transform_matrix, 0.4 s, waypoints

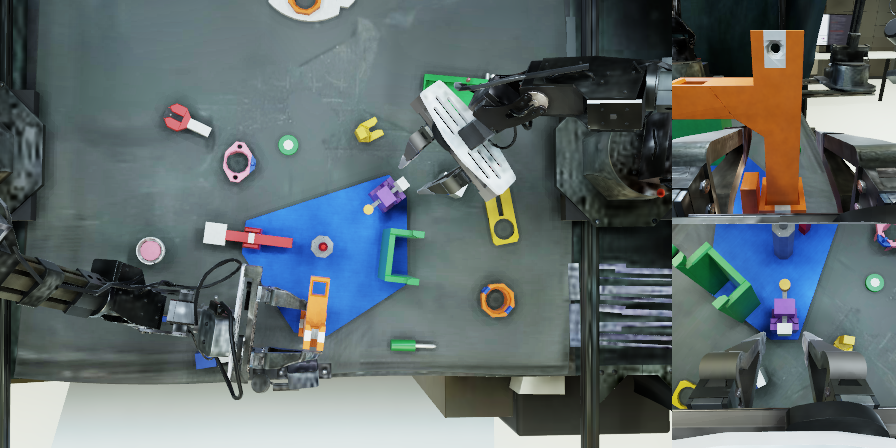R -35 -146 104, -31 40 -87, 79 61 0, 36. L -239 -6 93, -14 -99 -2, -99 14 0, 48. Camera -122 0 852, 3 -6 -100, 0 -100 6
right matrix: -0.527 0.793 -0.305 -0.035 0.687 0.609 0.397 -0.146 0.500 -0.001 -0.866 0.104; gripper: 0.036
left matrix: 0.000 -0.990 -0.138 -0.239 -0.016 0.138 -0.990 -0.006 1.000 0.002 -0.016 0.093; gripper: 0.048

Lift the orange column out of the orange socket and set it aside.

right matrix: -0.525 0.793 -0.308 -0.035 0.688 0.609 0.395 -0.146 0.500 -0.005 -0.866 0.104; gripper: 0.037
left matrix: 0.002 -0.991 -0.134 -0.240 -0.023 0.134 -0.991 -0.006 1.000 0.005 -0.022 0.092; gripper: 0.008
